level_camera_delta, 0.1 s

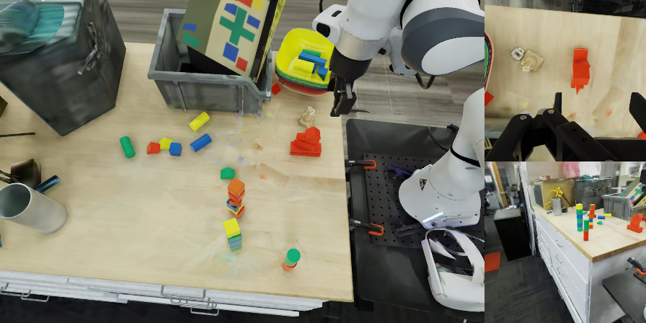R 210 586 457, 0 100 0, -2 0 -100, 70. Camera 824, 0 89 46, 100 0 0

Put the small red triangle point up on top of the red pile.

done
